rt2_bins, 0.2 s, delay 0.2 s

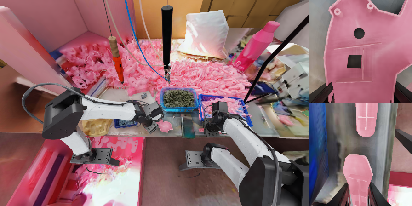R 160 -339 30, 21 -4 -98, -98 0 -21, 24. L 178 -9 26, 15 -20 -97, -76 -65 1, 63. Camera -85 -48 663, 56 3 -82, 3 -100 -2

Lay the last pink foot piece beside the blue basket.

0 128 128 128 128 128 128 207 128 128 128 127 128 128 104
